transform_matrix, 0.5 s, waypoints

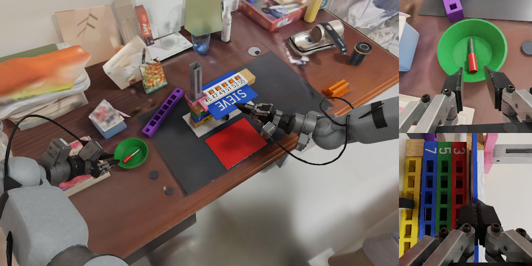R 648 -29 127, 78 63 1, -1 0 100, 5. L 668 400 78, 29 -55 -78, -92 -37 -8, 24. Camera 231 308 814, 47 -22 -86, -44 -90 -1
right matrix: -0.630 -0.010 0.776 0.648 0.777 -0.004 0.630 -0.029 -0.003 1.000 0.010 0.127; gripper: 0.005
left matrix: 0.244 -0.925 0.293 0.668 -0.745 -0.372 -0.554 0.400 0.621 -0.083 -0.779 0.078; gripper: 0.024

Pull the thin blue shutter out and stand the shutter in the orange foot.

right matrix: -0.623 -0.010 0.782 0.575 0.782 -0.004 0.623 -0.038 -0.003 1.000 0.010 0.127; gripper: 0.000
left matrix: 0.244 -0.925 0.292 0.668 -0.745 -0.372 -0.554 0.400 0.621 -0.083 -0.780 0.078
